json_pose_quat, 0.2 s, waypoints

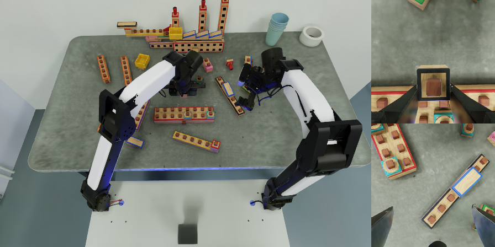R 367 -211 151, 30 40 -87, 91 -40 13, 86. L 408 8 96, 26 -1 -96, 0 -100 1, 31. Camera -125 -9 823, 48 1 -88, -1 -100 -1
{"right": {"position": [0.367, -0.211, 0.151], "rotation": [0.083, -0.798, -0.544, -0.245], "gripper": 0.086}, "left": {"position": [0.408, 0.008, 0.096], "rotation": [0.003, 0.991, -0.002, 0.133], "gripper": 0.031}}

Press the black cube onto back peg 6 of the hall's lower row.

{"right": {"position": [0.368, -0.213, 0.152], "rotation": [0.078, -0.800, -0.544, -0.243]}, "left": {"position": [0.388, -0.016, 0.096], "rotation": [-0.002, 0.992, 0.002, 0.128], "gripper": 0.000}}
